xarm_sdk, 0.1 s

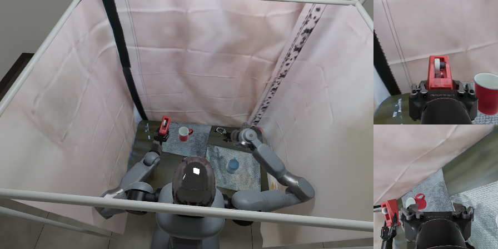R 501 -157 243, 45 40 -80, -33 -75 -57, 90. L 583 226 132, 96 -10 -27, -13 -99 -10, 62. Camera -187 18 1431, 53 3 -85, 8 -100 2
right.set_servo_cartesian([500.7, -157.4, 242.5, -144.5, -11.8, -32.2])
right.set_gripper_position(754)
left.set_servo_cartesian([583.3, 225.6, 132.1, -160.5, -73.3, -26.5])
left.set_gripper_position(517)

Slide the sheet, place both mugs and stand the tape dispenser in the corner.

right.set_servo_cartesian([500.7, -157.1, 242.7, -144.5, -11.8, -32.1])
right.set_gripper_position(750)
left.set_servo_cartesian([584.3, 259.7, 113.4, -166.6, -72.3, -17.6])
left.set_gripper_position(182)
